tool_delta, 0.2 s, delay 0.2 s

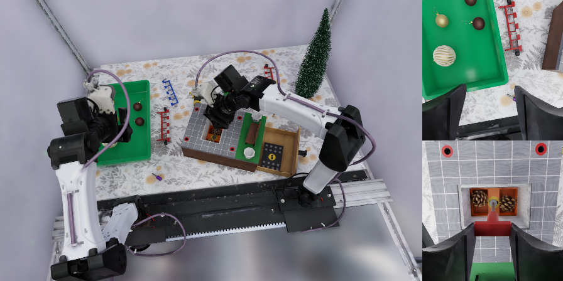R 5 717 448, -58 80 15, 26 0 97, 42. L -302 631 369, 6 66 75, 100 -1 -7, 63. Camera 881, -2 89 46, 100 2 0

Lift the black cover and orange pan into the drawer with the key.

R512501498500505499458 L500500500500500500501
